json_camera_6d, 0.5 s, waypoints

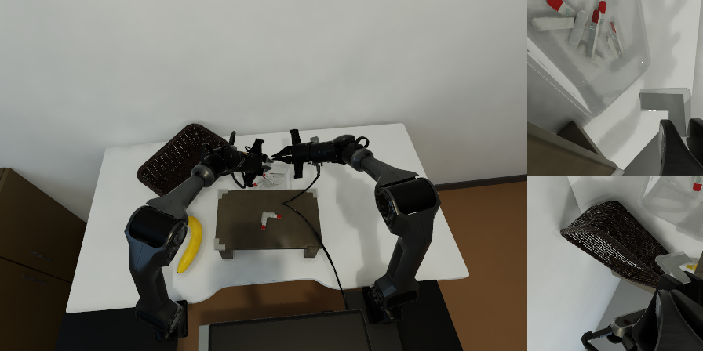R 40 -57 911, -81 9 58, 9 100 -3, 5. L 13 -36 924, 58 2 81, 24 -96 -15, 14. Camera 924, -2 -52 -85
{"right": {"position": [0.040, -0.057, 0.911], "rotation": [0.579, -0.022, 0.815, 0.085, 0.996, -0.033], "gripper": 0.005}, "left": {"position": [0.013, -0.036, 0.924], "rotation": [-0.777, -0.285, 0.561, 0.241, -0.958, -0.153], "gripper": 0.014}}

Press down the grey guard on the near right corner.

{"right": {"position": [0.139, -0.001, 0.865], "rotation": [0.582, -0.617, 0.530, 0.607, 0.763, 0.222], "gripper": 0.004}, "left": {"position": [0.075, 0.038, 0.857], "rotation": [-0.067, -0.952, 0.299, 0.809, -0.227, -0.542], "gripper": 0.000}}
